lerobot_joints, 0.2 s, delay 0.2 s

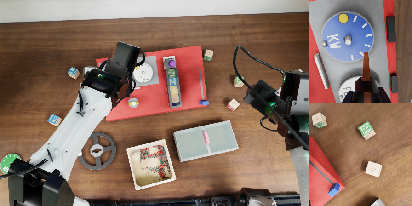R joints -7 62 62 -54 0 33, 289 -286 231, 60 -7 -80, -50 -82 -30, 87. L joints -25 94 81 -45 -17 -107, 401 121 190, 56 6 -83, 83 -3 56, 17. Camera 34 36 895, 36 -2 -93, -4 -100 1
{"right_j1.pos": -6.8, "right_j2.pos": 62.4, "right_j3.pos": 62.3, "right_j4.pos": -53.6, "right_j5.pos": 0.2, "right_j6.pos": 32.6, "right_grip.pos": 88, "left_j1.pos": -25.4, "left_j2.pos": 94.2, "left_j3.pos": 80.5, "left_j4.pos": -45.1, "left_j5.pos": -17.2, "left_j6.pos": -107.5, "left_grip.pos": 17}

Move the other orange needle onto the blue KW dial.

{"right_j1.pos": -6.8, "right_j2.pos": 62.4, "right_j3.pos": 62.3, "right_j4.pos": -53.6, "right_j5.pos": 0.2, "right_j6.pos": 32.6, "right_grip.pos": 89, "left_j1.pos": -21.9, "left_j2.pos": 95.7, "left_j3.pos": 75.0, "left_j4.pos": -39.7, "left_j5.pos": -14.1, "left_j6.pos": -113.2, "left_grip.pos": 0}
